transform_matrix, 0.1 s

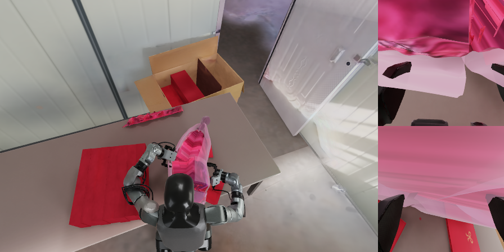R 269 -113 71, 35 91 -21, 63 -6 77, 80. L 328 68 85, 3 -57 -82, -92 30 -24, 81. Camera -149 -13 1171, 55 -1 -84, 1 -100 2
right matrix: -0.695 0.629 0.347 0.269 0.401 -0.061 0.914 -0.113 0.597 0.775 -0.209 0.071; gripper: 0.080
left matrix: -0.384 -0.923 0.029 0.328 -0.765 0.301 -0.569 0.068 0.516 -0.241 -0.822 0.085; gripper: 0.081

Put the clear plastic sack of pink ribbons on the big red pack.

right matrix: -0.779 0.555 0.293 0.262 0.352 -0.001 0.936 -0.109 0.520 0.832 -0.194 0.067; gripper: 0.082
left matrix: -0.455 -0.877 -0.152 0.290 -0.673 0.451 -0.586 0.072 0.583 -0.164 -0.796 0.070; gripper: 0.082
